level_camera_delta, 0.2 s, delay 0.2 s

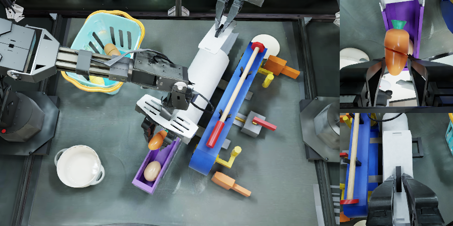R 129 637 493, -35 67 -65, -88 1 48, 9. L -44 716 195, -25 90 -35, 83 1 -56, 30. Camera 855, -1 93 36, 100 1 0

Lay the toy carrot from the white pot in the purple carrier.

R500500500500500500491 L515499501500486499470
